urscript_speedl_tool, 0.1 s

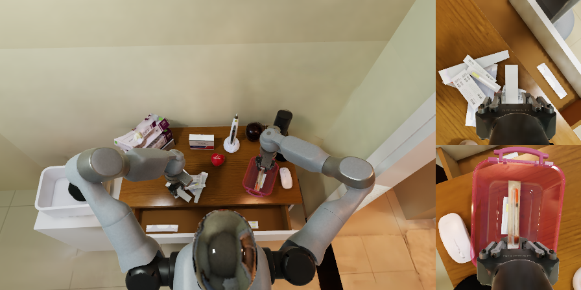R 238 1225 595, 0 100 0, -96 0 29, 25. L -171 1215 477, 0 100 -1, -59 -1 -81, 43. Camera 1240, 1 85 52, 100 -1 0

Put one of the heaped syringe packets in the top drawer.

speedl(in_tool([0.000, 0.000, 0.000, 0.00, 0.00, 0.00]), a=5) # right
rq_move(210) # right
speedl(in_tool([0.001, 0.001, 0.005, 0.02, 0.01, 0.00]), a=5) # left
rq_move(164) # left
